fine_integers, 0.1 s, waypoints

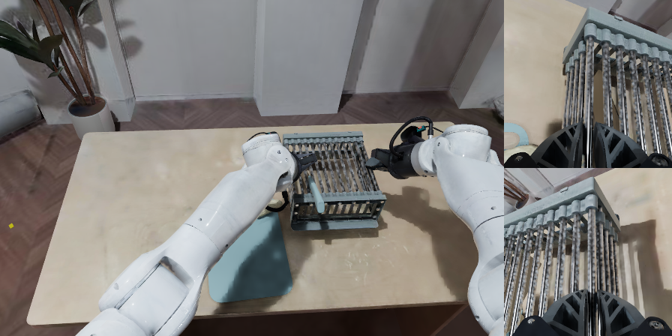R 647 -319 134, 54 41 -73, 4 -88 -47, 7. L 639 -118 131, 59 -31 -74, 6 -90 43, 7. Camera 10 7 864, 66 -3 -75, -2 -100 2
64673,-31928,13391,-25466,1331,-7676,734,63855,-11830,13086,25956,2691,8338,730

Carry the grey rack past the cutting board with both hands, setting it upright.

64178,-28367,16723,-25375,1244,-7775,0,63385,-8472,16336,25851,2580,8378,0
